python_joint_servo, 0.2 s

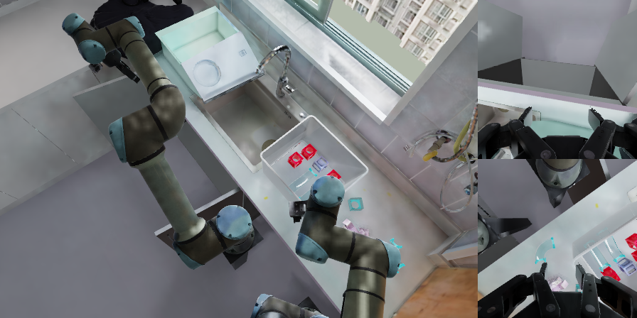R joints 123 -116 124 -102 -97 70, 212 51 946, 13 -5 -99, 59 80 3, 50. L joints 175 -42 41 -81 -110 82, 36 976 898, 33 -18 -93, -5 98 -20, 88. Camera -132 8 1928, 26 34 -91, 80 -60 0
right.servo_j([2.153, -2.026, 2.163, -1.788, -1.692, 1.228])
right.gripper.move(0.050)
left.servo_j([3.046, -0.731, 0.722, -1.409, -1.927, 1.427])
left.gripper.move(0.088)

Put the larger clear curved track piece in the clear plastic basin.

right.servo_j([1.941, -2.025, 2.413, -1.983, -1.610, 1.431])
right.gripper.move(0.049)
